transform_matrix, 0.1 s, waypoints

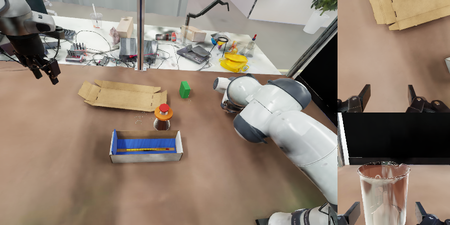R 678 -745 69, -3 -98 -22, -100 2 1, 87. L 515 341 281, 0 0 -100, -41 -91 0, 64. Camera 3 2 717, 63 -16 -76, -9 -99 13
right matrix: 0.004 -1.000 -0.026 0.678 -0.216 0.025 -0.976 -0.745 0.976 0.009 -0.216 0.069; gripper: 0.087
left matrix: 0.913 -0.409 -0.004 0.515 -0.409 -0.913 0.005 0.341 -0.005 -0.003 -1.000 0.281; gripper: 0.064

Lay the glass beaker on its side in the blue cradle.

right matrix: 0.012 -1.000 0.016 0.684 -0.212 -0.019 -0.977 -0.754 0.977 0.009 -0.212 0.071; gripper: 0.088
left matrix: 0.912 -0.411 0.004 0.515 -0.411 -0.912 0.001 0.340 0.003 -0.003 -1.000 0.280
